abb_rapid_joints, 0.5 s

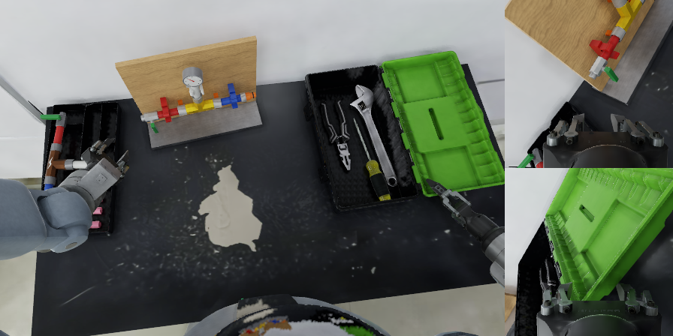R joints -143 29 65 107 118 -4 -19, 323 -449 63, 81 25 -52, -31 -57 -76, 63. L joints 108 55 -26 -124 -84 -10 -36, 493 279 125, 72 -10 -68, -60 -57 -55, 40. Camera 111 15 940, 34 -4 -94, -12 -99 0
T_ROB_R: MoveAbsJ [-142.5,29.0,65.2,107.0,118.2,-4.3,-19.0], vmax, fine, tool0;
T_ROB_R: g_MoveTo 63.5;
T_ROB_L: MoveAbsJ [108.1,55.3,-26.1,-123.5,-83.9,-10.4,-35.7], vmax, fine, tool0;
T_ROB_L: g_MoveTo 39.8;

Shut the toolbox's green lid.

T_ROB_R: MoveAbsJ [-148.4,32.5,73.7,112.4,99.1,2.1,-18.1], vmax, fine, tool0;
T_ROB_R: g_MoveTo 63.2;
T_ROB_L: g_MoveTo 40.0;
